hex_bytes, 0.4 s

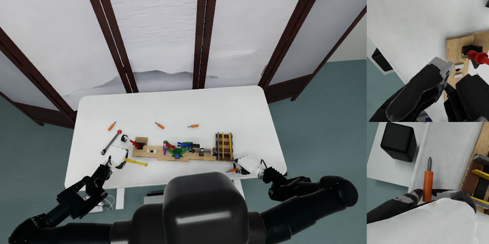R 264 1102 305, -48 87 -15, -32 -1 95, 12, tips -18 143 184, -14 176 188, -25 143 149, -46 148 144, -68 151 138. L -284 1030 334, 35 94 4, 20 -11 97, 15, tips 45 122 189, 45 179 195, 49 130 149, 69 135 140, 89 138 130. Camera 1143, 0 88 47, 100 0 0

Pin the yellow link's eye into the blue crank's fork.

800800800800800800FFF80080080080080080080080080080080080080080080061F92A7CA8228B4A21FFF800800800800800800800800800800800800800800800
